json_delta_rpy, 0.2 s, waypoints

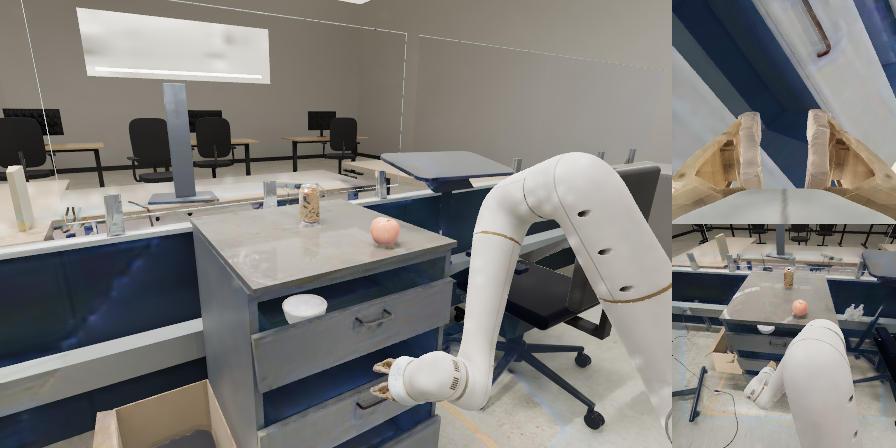R 587 71 -272, 81 -10 -58, -41 61 -68, 37. Camera 51 634 350, 75 -60 -28, -62 -78 1

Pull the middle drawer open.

{"arm": {"position": {"x": -4.3, "y": -7.0, "z": -16.4}, "rotation": {"roll": -4.5, "pitch": 0.7, "yaw": 2.9}, "grip": 0.21}}
